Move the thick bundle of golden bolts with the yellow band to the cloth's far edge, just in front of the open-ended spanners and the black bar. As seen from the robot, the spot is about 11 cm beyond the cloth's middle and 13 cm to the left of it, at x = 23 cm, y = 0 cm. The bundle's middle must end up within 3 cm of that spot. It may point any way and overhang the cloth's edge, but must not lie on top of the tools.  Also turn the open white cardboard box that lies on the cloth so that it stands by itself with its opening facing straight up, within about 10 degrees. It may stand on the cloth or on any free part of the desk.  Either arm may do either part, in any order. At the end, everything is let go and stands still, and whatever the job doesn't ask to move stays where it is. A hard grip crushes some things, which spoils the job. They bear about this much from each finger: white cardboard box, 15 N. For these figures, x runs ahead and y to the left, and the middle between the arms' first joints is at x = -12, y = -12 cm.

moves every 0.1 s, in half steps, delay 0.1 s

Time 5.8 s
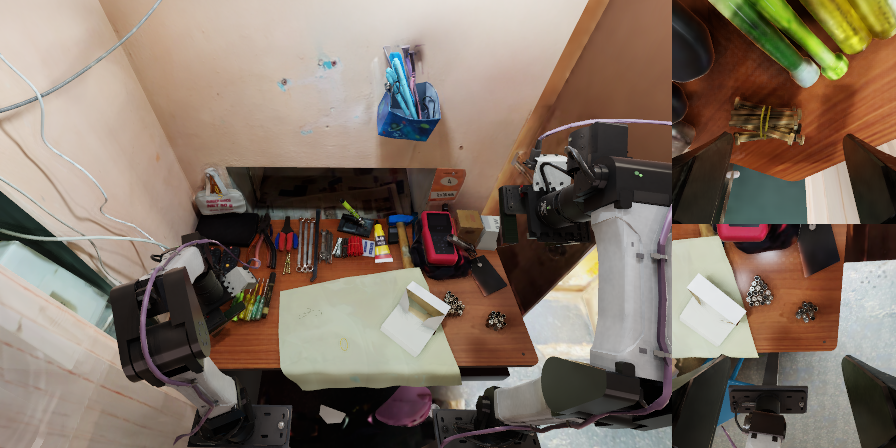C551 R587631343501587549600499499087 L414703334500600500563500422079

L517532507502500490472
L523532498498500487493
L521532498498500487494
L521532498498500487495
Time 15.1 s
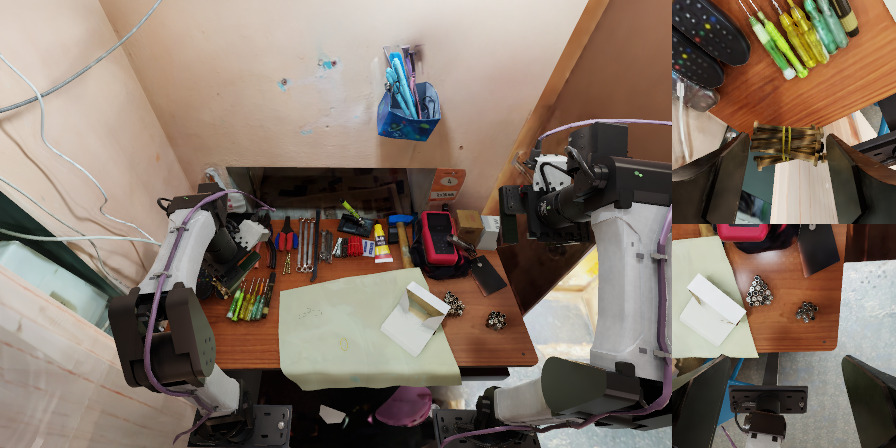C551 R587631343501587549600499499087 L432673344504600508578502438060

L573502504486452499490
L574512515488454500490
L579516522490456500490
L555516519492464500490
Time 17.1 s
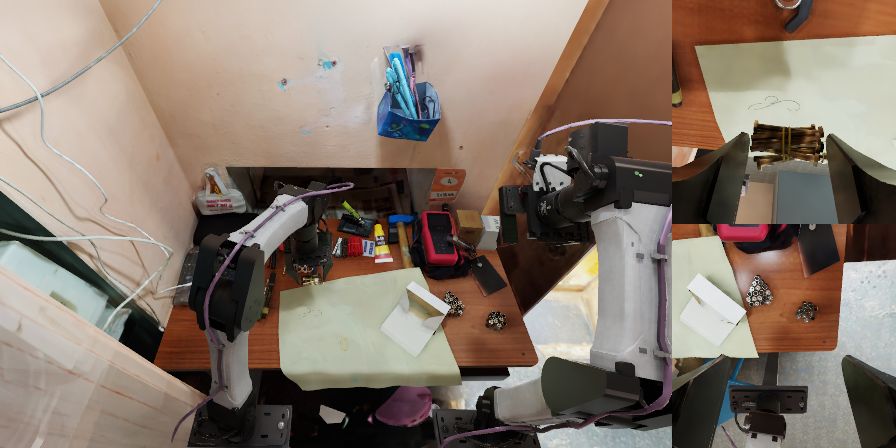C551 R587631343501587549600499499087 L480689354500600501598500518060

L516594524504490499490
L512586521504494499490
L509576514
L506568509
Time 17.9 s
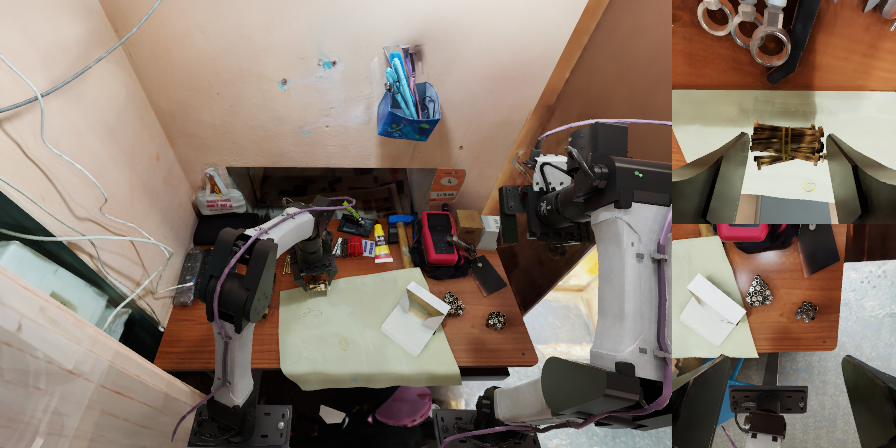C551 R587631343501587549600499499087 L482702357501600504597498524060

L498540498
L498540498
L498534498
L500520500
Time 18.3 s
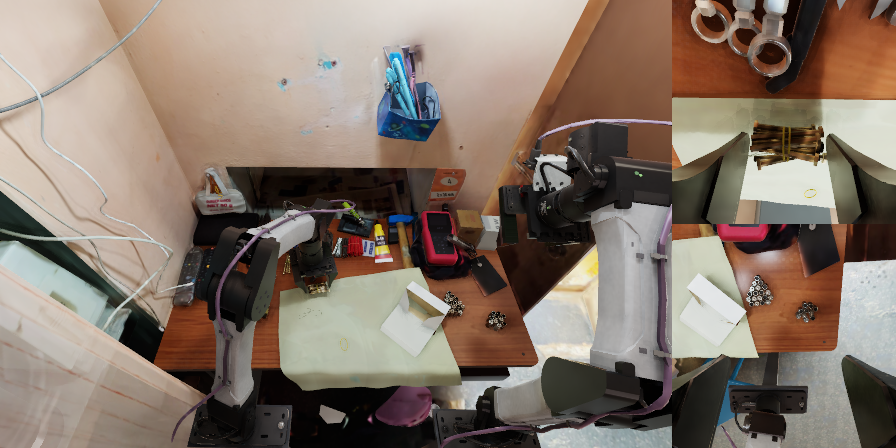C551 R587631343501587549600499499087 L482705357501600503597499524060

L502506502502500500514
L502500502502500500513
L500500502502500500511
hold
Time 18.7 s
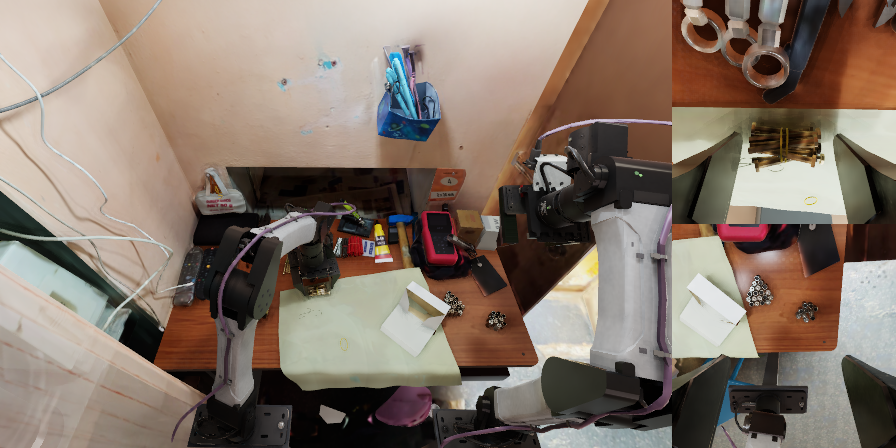C551 R587631343501587549600499499087 L483707357500600503597499524072

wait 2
L498484498
L498468498
L498432498
L500394498
L500378500
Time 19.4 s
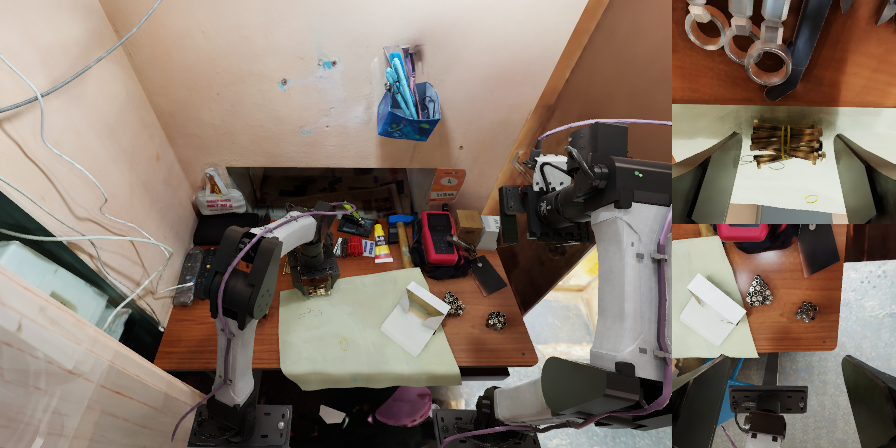C551 R587631343501587549600499499087 L482705357500600503597500524072

L497378495
L493410482
L490442478
L490462478493500503500
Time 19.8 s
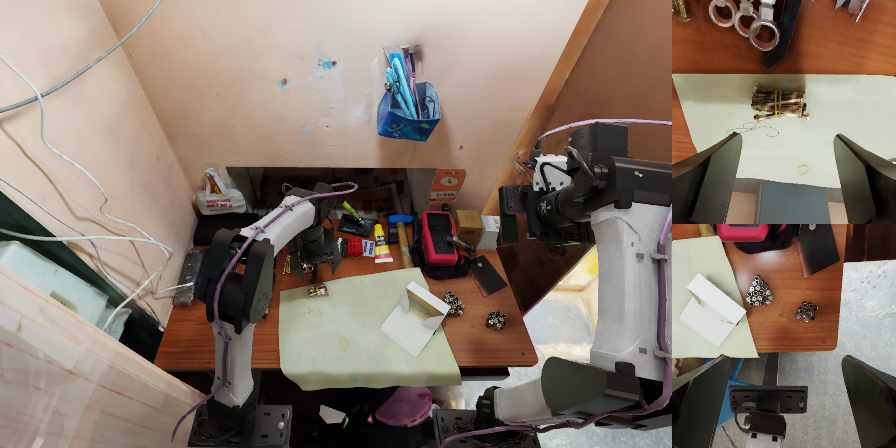C551 R587631343501587549600499499087 L483692359501600505597498524072

L493466484
L496466491
L497468493
L499472496
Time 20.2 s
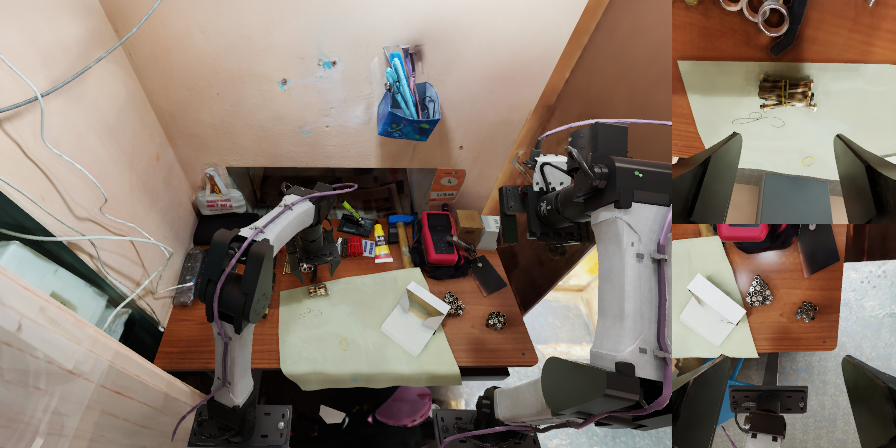C551 R587631343501587549600499499087 L483691357499600502597500524072

L499478496
L500486498
L500494500
hold
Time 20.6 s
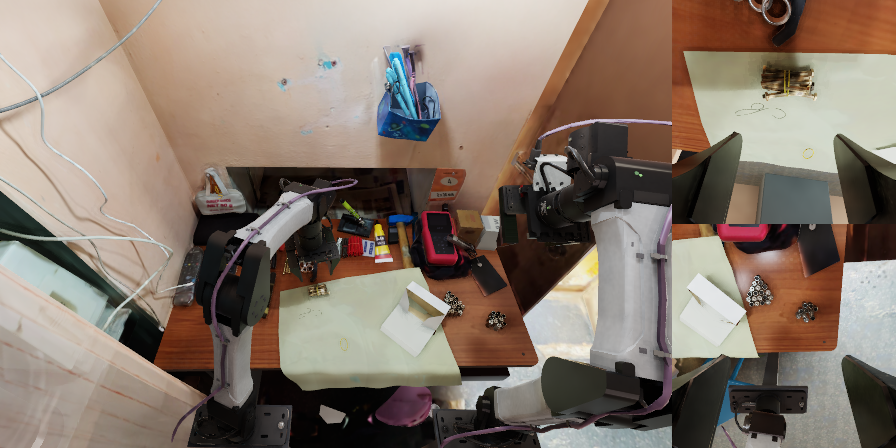C551 R587631343501587549600499499087 L482688357500600503597500524072

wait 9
R498510500498496502500 L490494500504502499500
R494520501496492501500 L480486498508504500500
R486542499491484502500 L457470491514508501506
R479556502491474504500 L437460487518512502506
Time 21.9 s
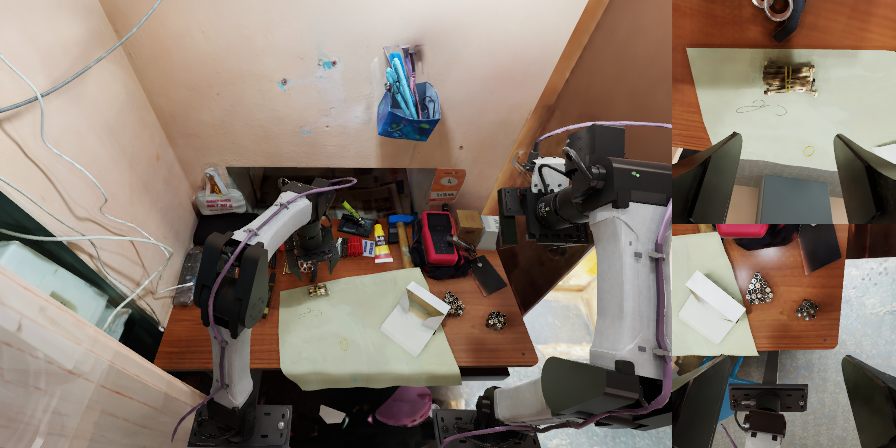C551 R587633343500589546600500500087 L482686356500600504597499523073

R481546502495476505500 L440468494516510501500
R476540505499472506500 L435470499518512502500
R474540507501468506500 L433472497518516504500
R471552504496466507500 L426468491520518504500
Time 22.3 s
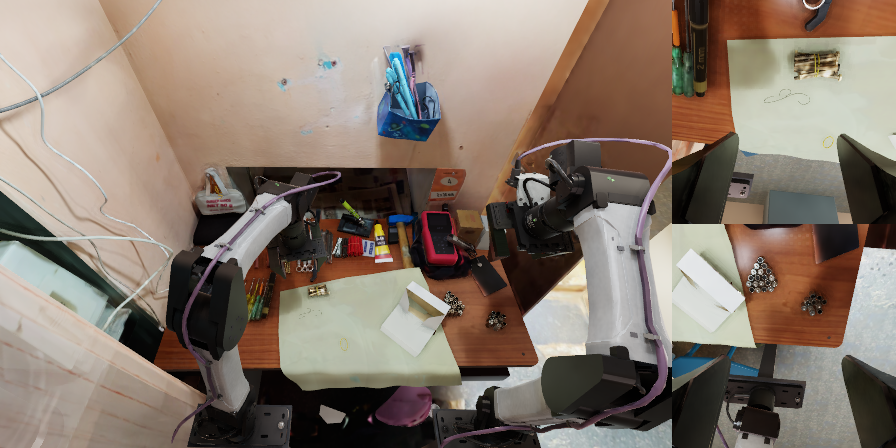C551 R585643342494592538600502509087 L473678353500599513598497521077

R473538505499470506500 L441474498518516504500
R471538504499470506494 L441472500520516504505
R470544506498468508494 L439474500517518506505
R467558503494464509500 L427470496519518506500
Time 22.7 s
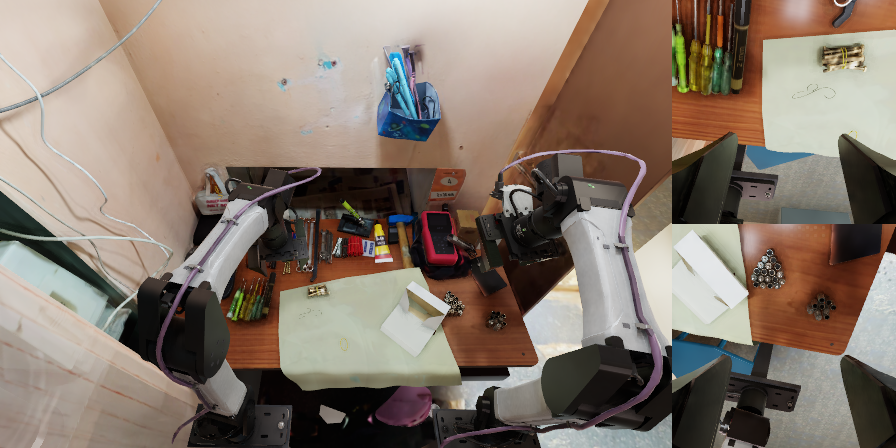C551 R583651342488594533598505521084 L463670351500598522599496515081

R471544504496470507500 L443476501518516504500
R470548506494468507500 L443474499518518504500
R470556508492468509500 L441472498518520504500
R466570505488464510500 L433468497520520502500
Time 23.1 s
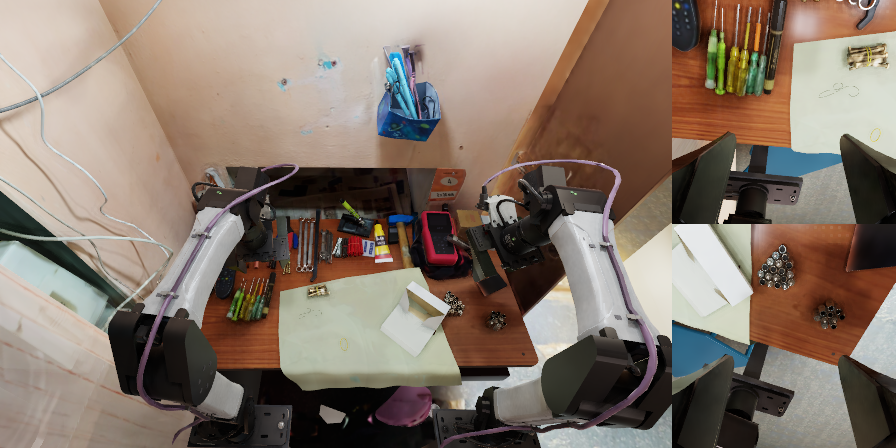C551 R580659342482595527594508533082 L453664349499595531599498511082

R471556504490470510500 L449474500516520501500
R467560503490468510495 L455474499516522499500
R461568502487462512495 L455474499516524499500
R460566498485464511500 L461476500515522497500
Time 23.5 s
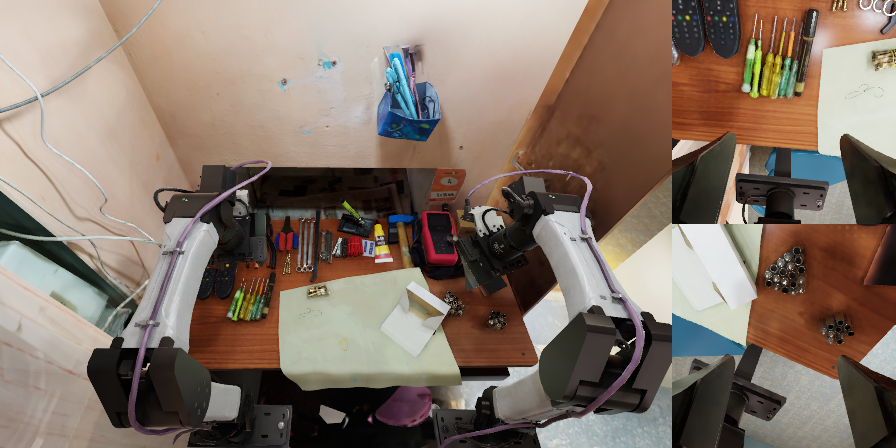C551 R577668342477596518589513544079 L442657347497592539600500507082

R449564498483462513500 L469478502515520499505
R444552497485462511500 L483486505511520498505
R440548496485464511500 L488490508509518496500
R443538490485470511500 L494492509507514495500
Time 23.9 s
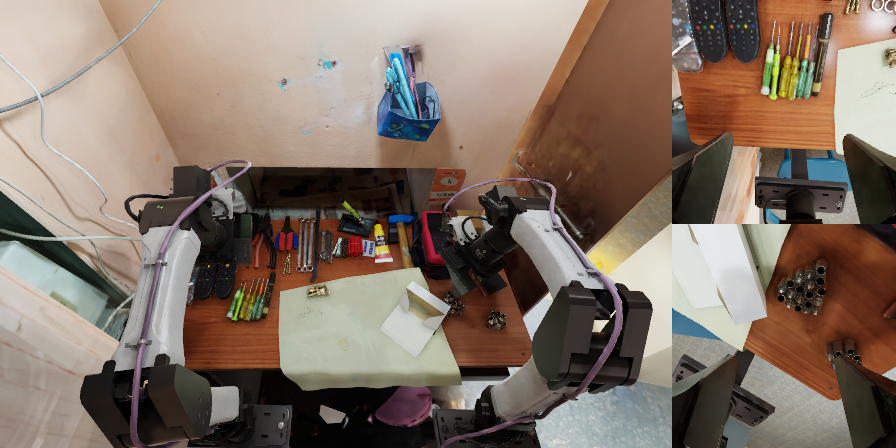C551 R571678343472596507579519558077 L436654345498590544600501502086

R449528490485476511500 L502494511507512495500
R453520489488480510500 L508496512505510495500
R458514487488482510500 L506496511505508495500
R464508489490484508500 L506496511505508495500
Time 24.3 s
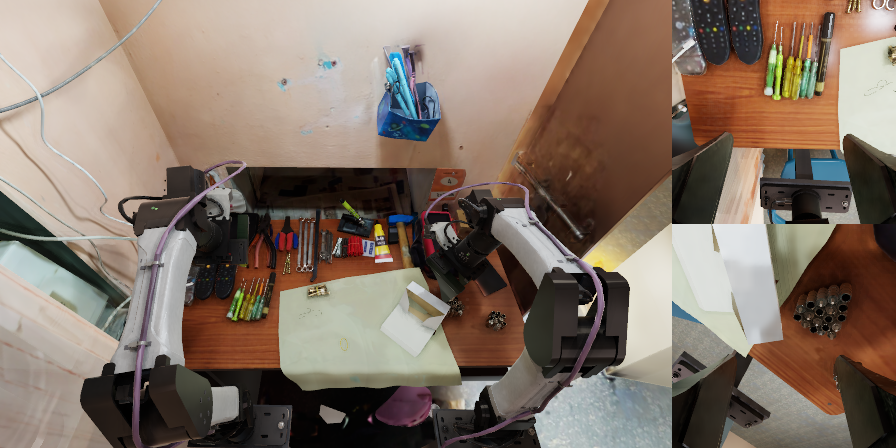C551 R565682343470595499572523565077 L435653345500589545600500500086

R469506490492488509500 L506496511505508497500
R471504492492488509495 L504496511505506497500
R469502492490490508495 L502496511504504499500
R467502493490488508500 L500496510
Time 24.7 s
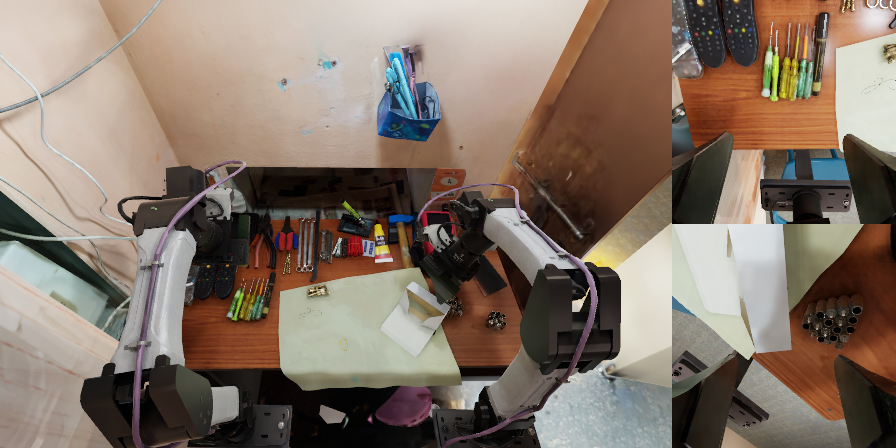C551 R562684343469595496569525568074 L436653345502589545600499497086

R469498494492490509500 L498498510
R477494493493492507500 L498500508
R481494492494494507500 L498500508
R483494493494494507500 L498500508
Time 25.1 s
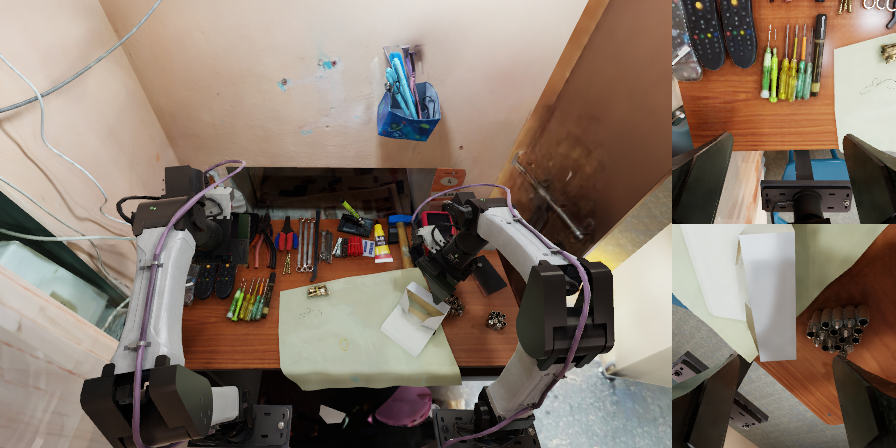C551 R560685343469595494567527570073 L436653346503589546600499496086

R486494491493494507500 L498500508
R486494491493496507500 L499502506
R486494491493496507500
R486494487493496505500
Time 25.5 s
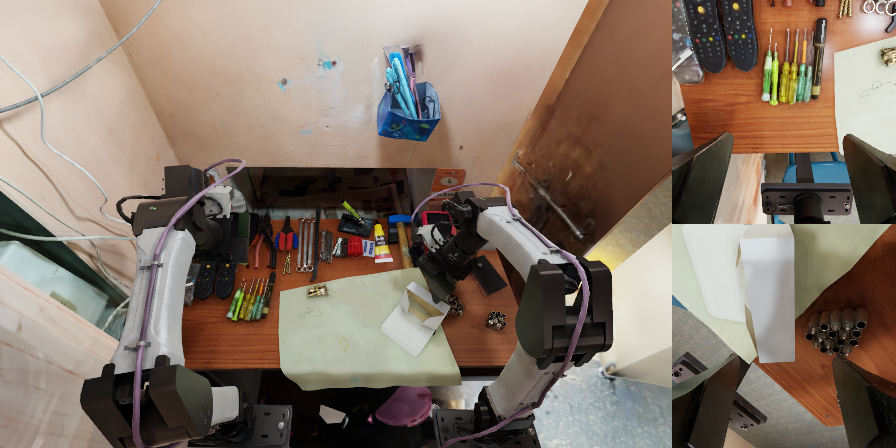C551 R559685344468594494566527570073 L436653346503588547600499496086

R491496486493496503500
R496496487494498501500
R500498492
R501500494
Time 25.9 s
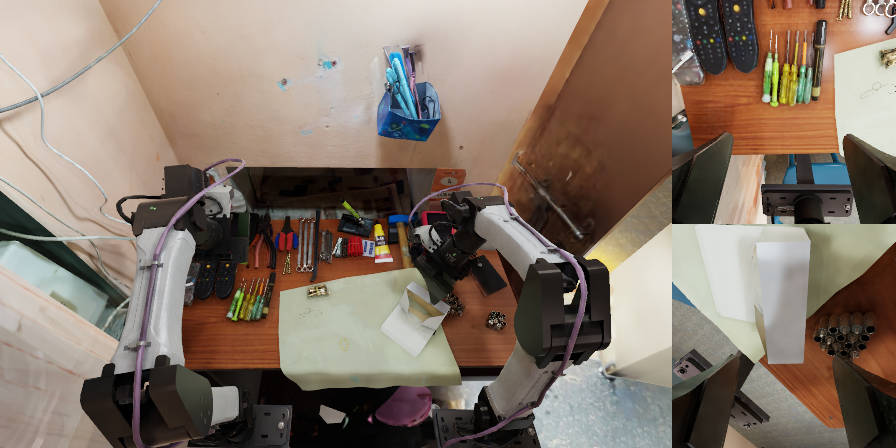C551 R558684342466594491564530571073 L435653347503588547600499496086

hold
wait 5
R493514503
R485528505
R479546504
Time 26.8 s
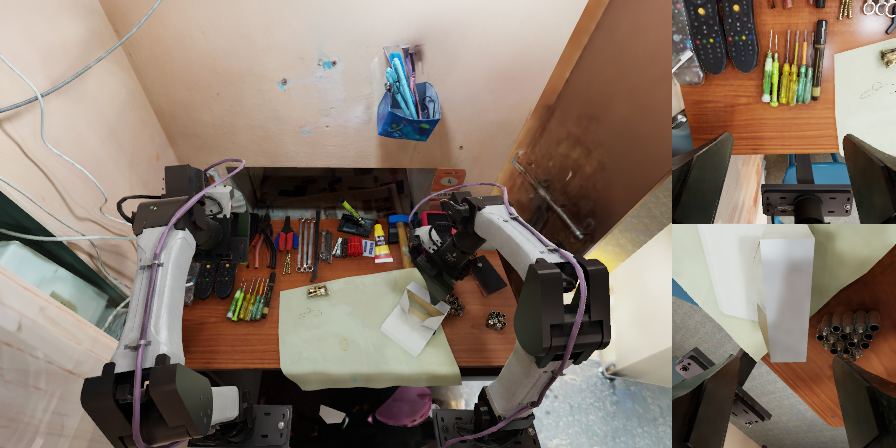C551 R557684342466594490564531571073 L435653347503588547600499496086

R477562502
R485550503
R486546509506504501500
R485542513508504502500
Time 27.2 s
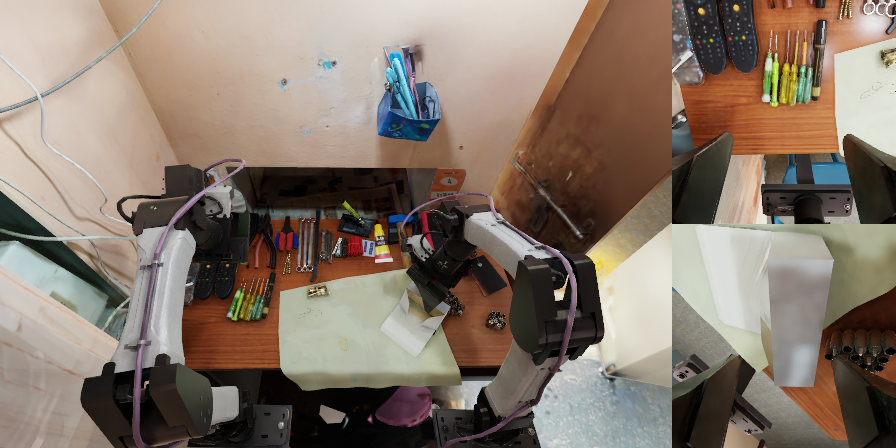C551 R555691340467593487562532572073 L435653347503588547600499496086

R488536510506504501500
R490526510504504501500
R494516511504506501500
R496512507504506501500
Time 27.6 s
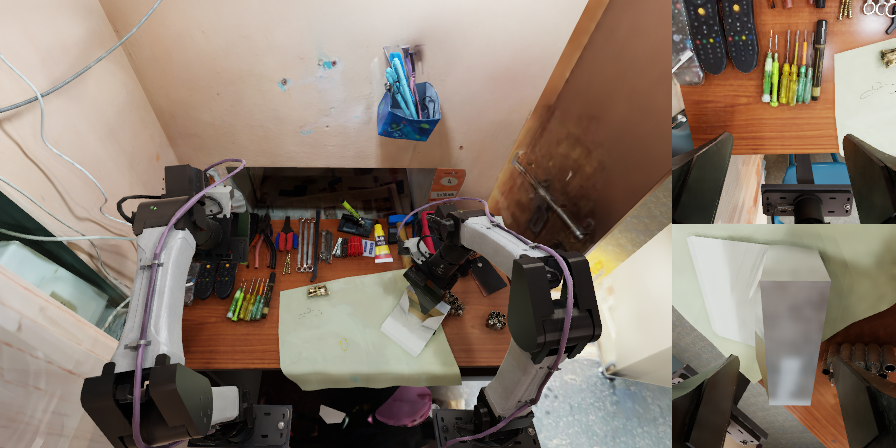C551 R554694341467594488562531572073 L435653347503588547600499496086

R497512505
R497512504502504500495
R497508504502504500495
R497504504502502500495
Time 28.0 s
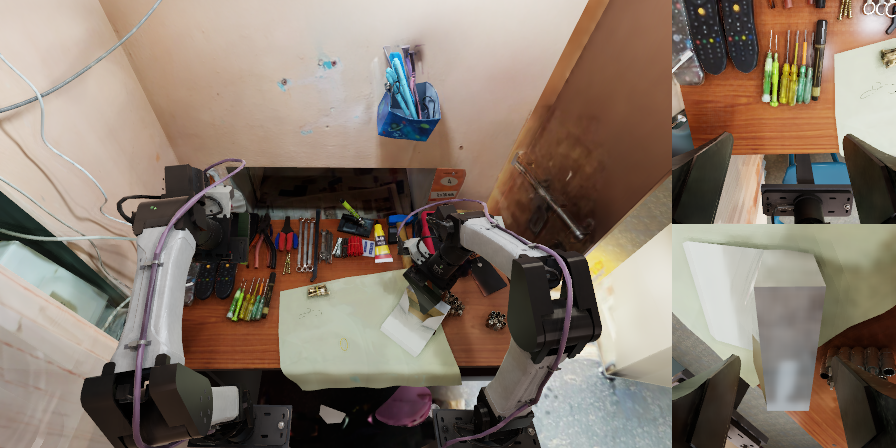C551 R553695341467594490563530572070 L435653347503588547600499496086

R498502502500502500495
R498502500500500500495
R500500498500500500495
R500500498500500500495
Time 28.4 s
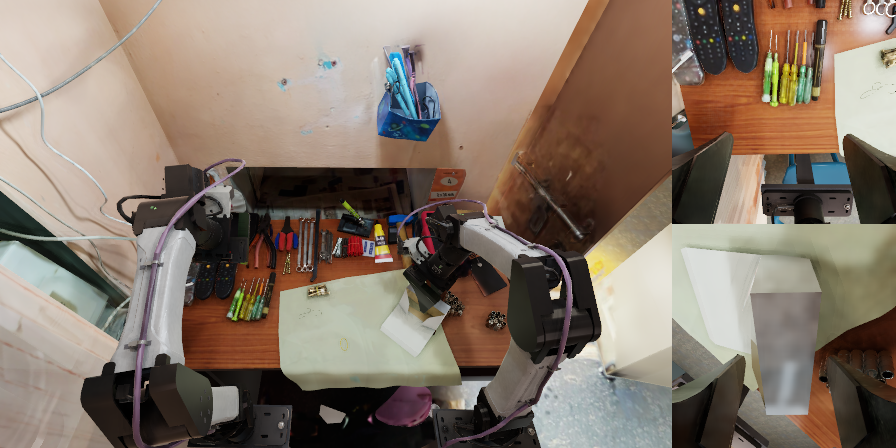C551 R553695342467594491564530571063 L435653347503588547600499496086

R500500498500500500495
R500500500500500500495
R500498500500500500495
R500498500500500500495
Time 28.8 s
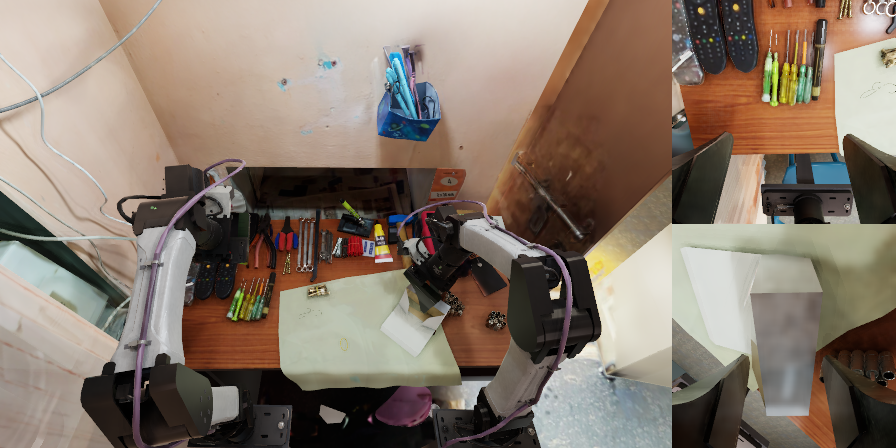C551 R553696341467594490564530571055 L435653347503588547600499496086

R500498500500500500495
R500498500500500500495
R500498500500500500495
R500498500500500500495
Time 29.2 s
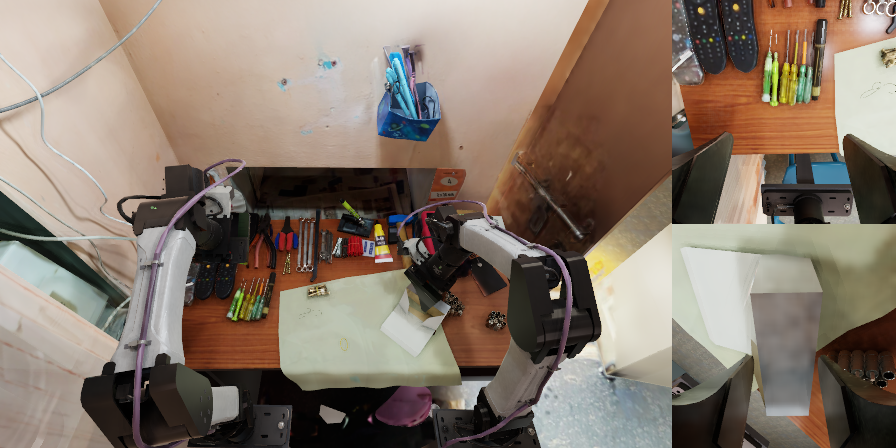C551 R553696341467594490564530571049 L435653347503588547600499496086

R500498500500500500495
R500498500500500500495
R500498500500500500495
R500498500500500500495
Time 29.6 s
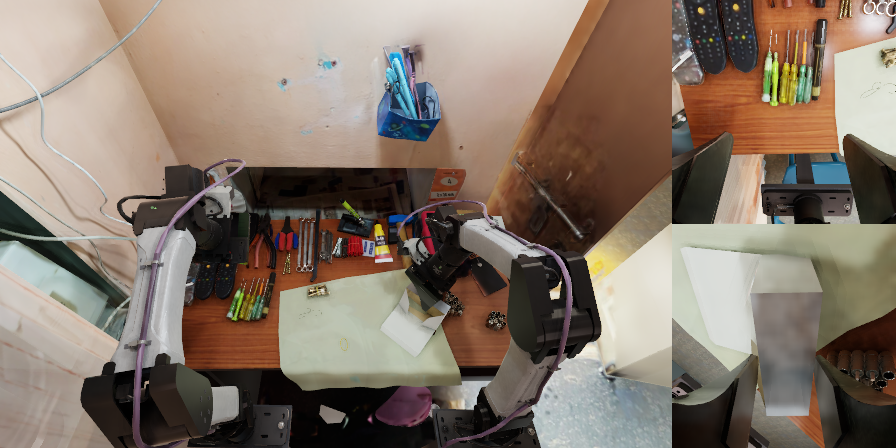C551 R553696341467594490564530571043 L435653347503588547600499496086

R500498500500500500495
R500498500500500500495
R500498500500500500495
R500498500500500500495
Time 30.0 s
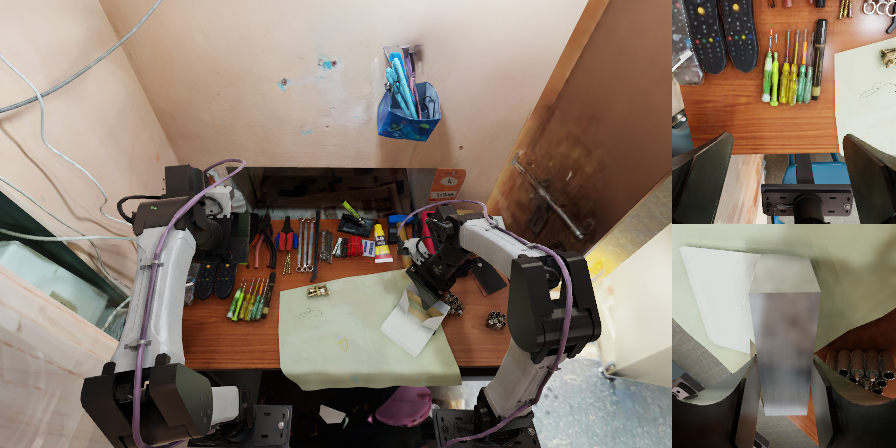C551 R553696341467594490564530571036 L435653347503588547600499496086

R500498500500500500495
R500498500500500500495
R500498500500500500495
R500492500500500500508
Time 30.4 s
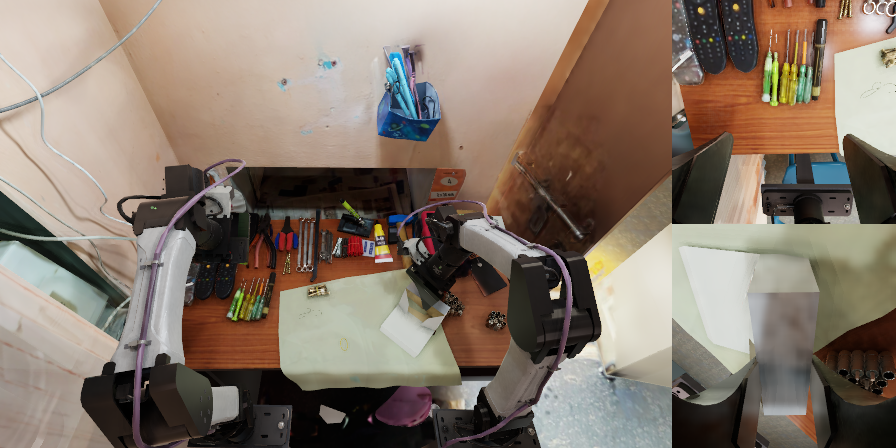C551 R553696341467594490564530571035 L435653347503588547600499496086

R500486500
R500474500
R500462500
R500460502
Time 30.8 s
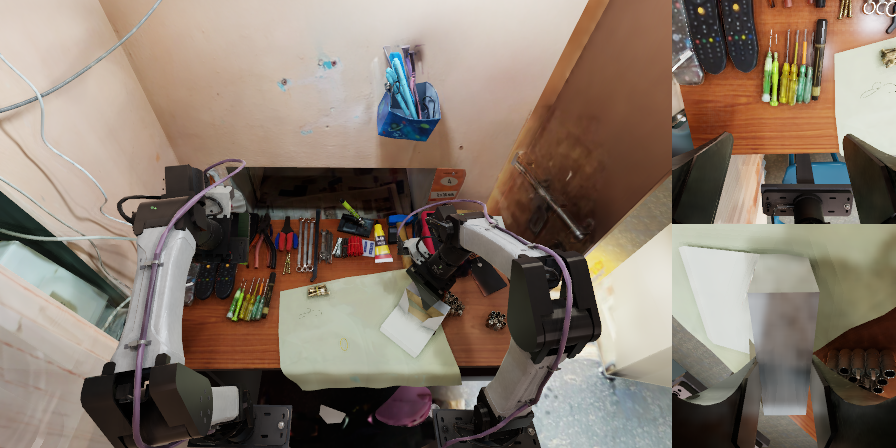C551 R553695341467594490564530571035 L435653347503588547600499496086

R500460498
R501470496
R501476496
R500478498
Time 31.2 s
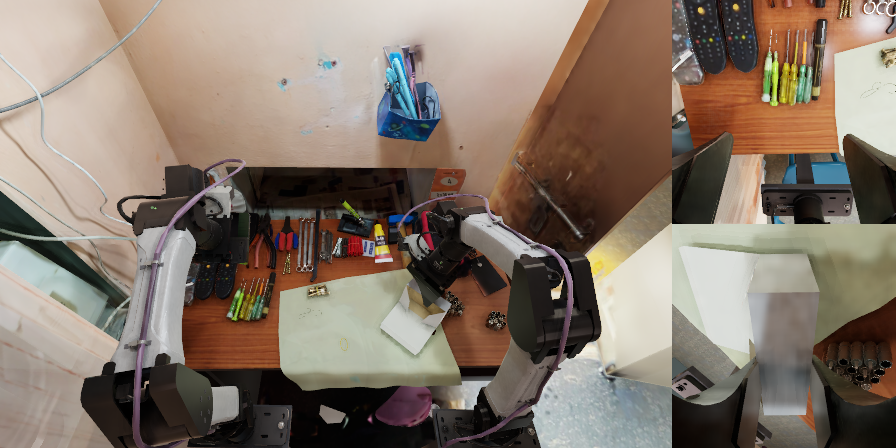C551 R553692342467594489564531571035 L435653347503588547600499496086

R500480500
R500480500
R500482500
R500488500
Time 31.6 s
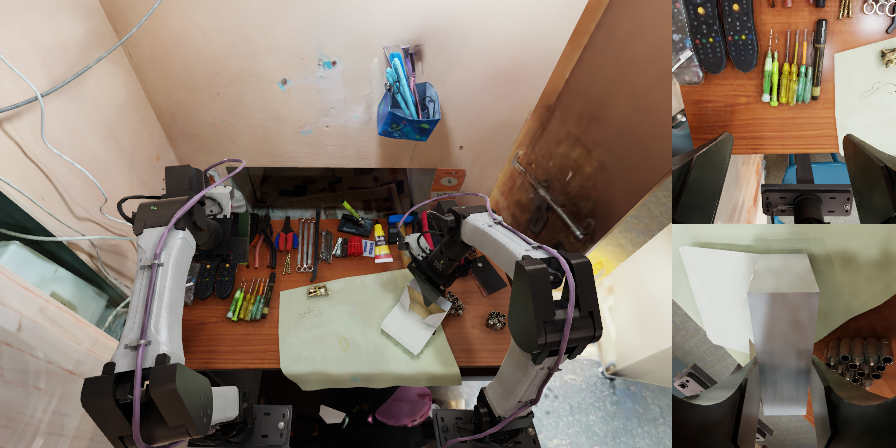C551 R553691342467594490564531571035 L435653347503588547600499496086

R500494500
hold
hold
hold
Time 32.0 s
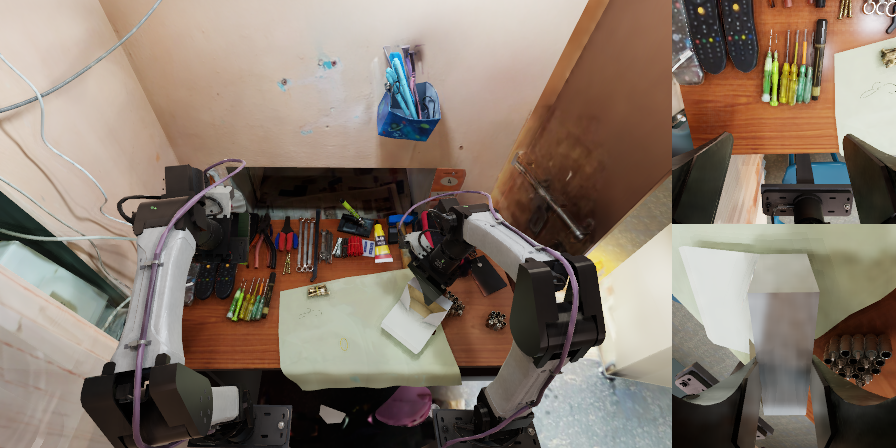C551 R553689341467594490564530571035 L435653347503588547600499496086

hold
R486502497
R475504495
R447506487
R430508484
R437508487
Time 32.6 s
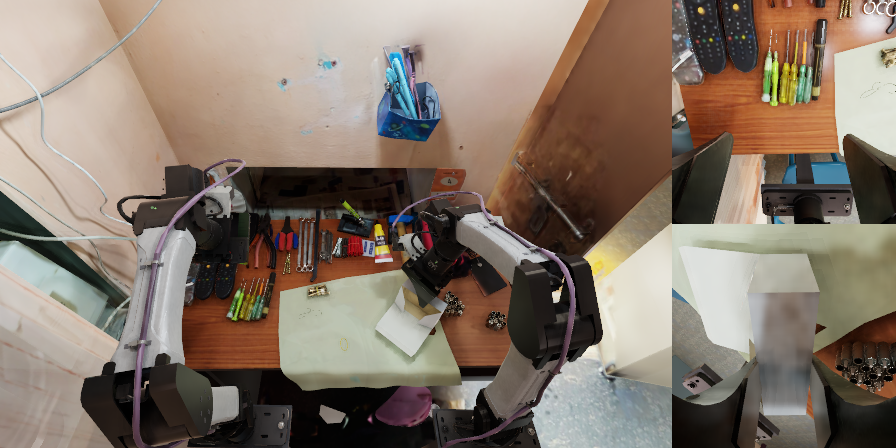C551 R546689339467594488562531572035 L435653347503588547600499496086

R437518487502506502500
R435526489502508502500
R445538491502508500500
R458544498504506501500
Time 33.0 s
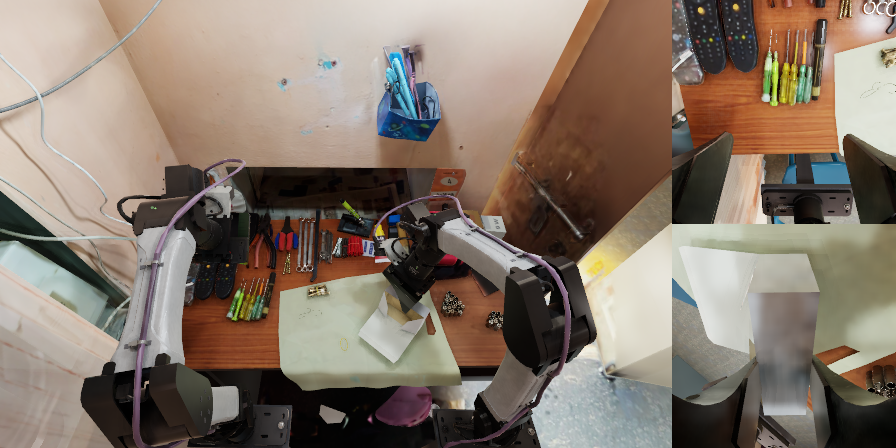C551 R537689336467594488562531572035 L435653347503588547600499496086

R482544507504508501500
R494540511504506501500
R498532512
R498528510
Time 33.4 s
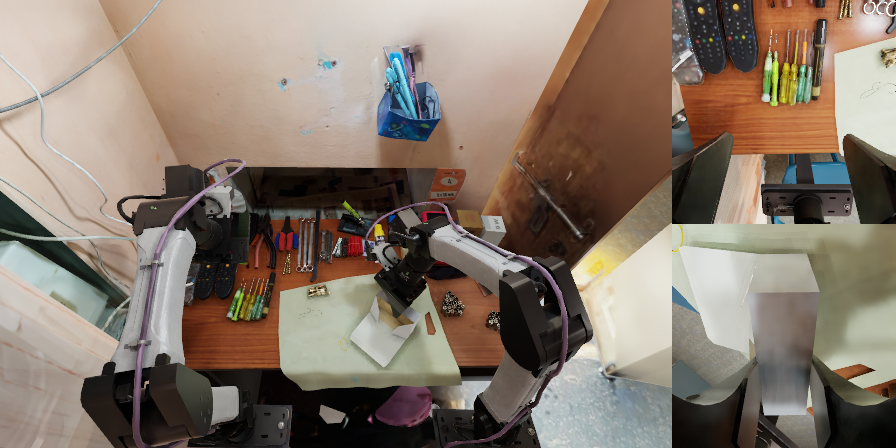C551 R533692335467594489563531571035 L435653347503588547600499496086

R500526508
R501526506
R501526504
R501526504
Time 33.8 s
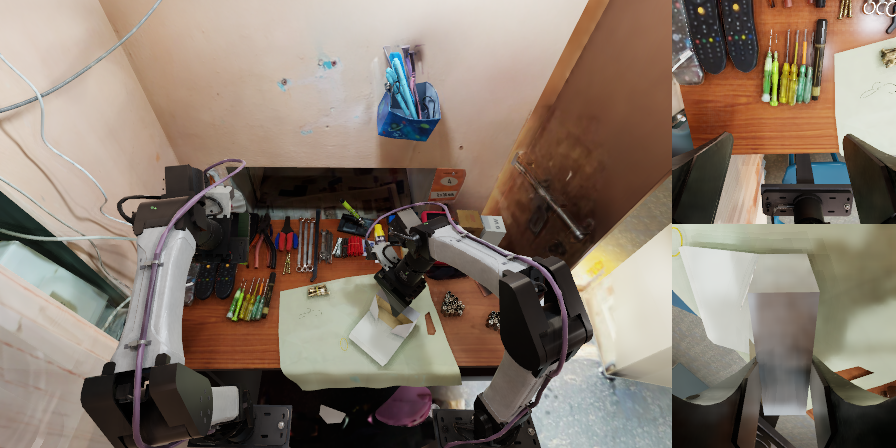C551 R533693336466594490564530571035 L435653347503588547600499496086

R501524504500502500514
R501518504500502500511
R502512502498500500507
R502506502
